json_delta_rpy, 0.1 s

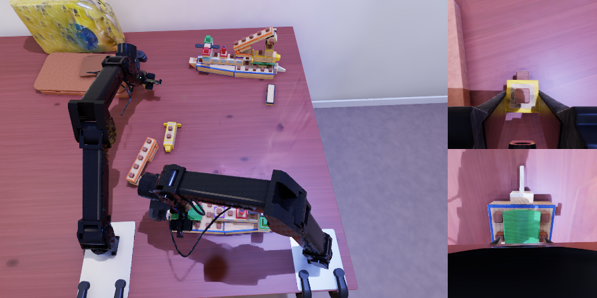R 98 77 59, 1 -1 -100, 100 -1 1, 60. L 615 292 25, 49 -11 -86, -21 -98 0, 31. Camera -110 -43 851, 47 2 -88, 4 -100 0

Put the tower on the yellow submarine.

{"right": {"position": {"x": 0.6, "y": -0.3, "z": 11.8}, "rotation": {"roll": 0.4, "pitch": 0.0, "yaw": -0.4}, "grip": 0.70}, "left": {"position": {"x": -1.4, "y": -0.5, "z": 11.6}, "rotation": {"roll": 0.0, "pitch": 0.2, "yaw": -0.1}, "grip": 0.00}}
